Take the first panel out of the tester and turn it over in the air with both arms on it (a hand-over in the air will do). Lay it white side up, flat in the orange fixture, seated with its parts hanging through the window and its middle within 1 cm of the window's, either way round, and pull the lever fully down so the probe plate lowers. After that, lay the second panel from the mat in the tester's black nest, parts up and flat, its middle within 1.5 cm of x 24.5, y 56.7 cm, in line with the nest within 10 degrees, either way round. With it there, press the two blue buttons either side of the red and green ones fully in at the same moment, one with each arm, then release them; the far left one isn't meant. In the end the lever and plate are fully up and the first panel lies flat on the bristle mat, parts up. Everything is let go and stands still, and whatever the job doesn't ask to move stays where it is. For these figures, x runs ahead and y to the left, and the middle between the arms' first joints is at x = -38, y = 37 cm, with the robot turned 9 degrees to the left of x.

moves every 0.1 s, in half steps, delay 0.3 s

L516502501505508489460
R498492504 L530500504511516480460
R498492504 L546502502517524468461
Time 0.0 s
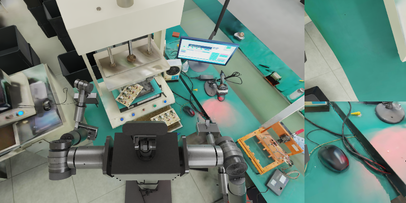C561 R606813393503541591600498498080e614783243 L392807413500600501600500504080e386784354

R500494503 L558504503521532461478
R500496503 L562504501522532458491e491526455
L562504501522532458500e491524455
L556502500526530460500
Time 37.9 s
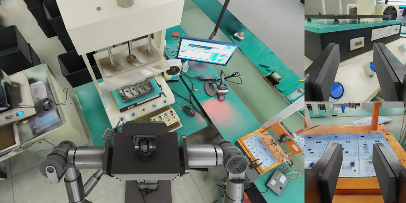C561 R692820316590513542542500409024e592765225 L449819386536493593593499464026e399790246

R489498505
hold
hold
R522508487499500506538
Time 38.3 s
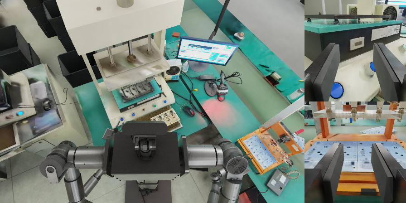C561 R680815323590507542542498409022e583768228 L449819386536493593593499464026e399790246

R543516474500500510538
R574522453500500514520
R598530438501500519500
R596530445499500516500
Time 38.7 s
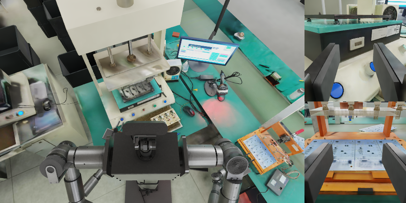C561 R682817321590509542542499409050e585767227 L449819386536493593593499464026e399790246

R582528460499500513500
R553526485500500507500
R528522502e518516512
R513516505
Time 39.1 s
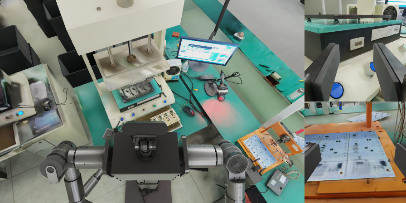C561 R700822311589520541541506409060e596763222 L449819386536493593593499464026e399790246

R506512501
R501506502
hold
hold
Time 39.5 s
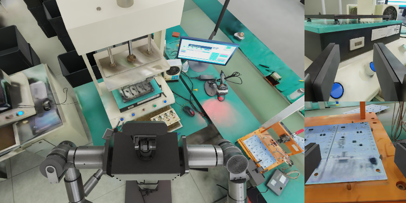C561 R705827310588522542541507409060e601764223 L449819386536493593593499464026e399790246

hold
hold
R500502500
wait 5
R500502500
R500504500
hold
hold
hold
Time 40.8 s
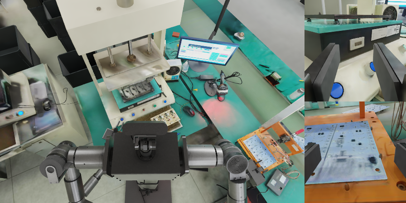C561 R706828310588522541541507409060e601764224 L449819386536493593593499464026e399790246

hold
hold
R502502499
hold
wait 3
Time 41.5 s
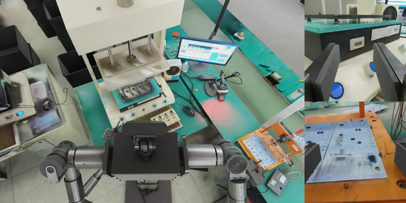C561 R706828310588522541541507409060e602764224 L449819386536493593593499464026e399790246

R500502500
R500502500
hold
hold
hold
hold
R500502500
R500504500
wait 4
R498500501
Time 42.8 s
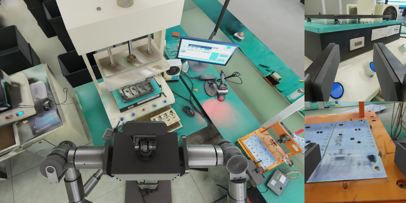C561 R706828310589521541541507409060e602765224 L449819386536493593593499464026e399790246

R498500504
R497500507
R496500505
R496500505
R496500505
R497500507
R498502504
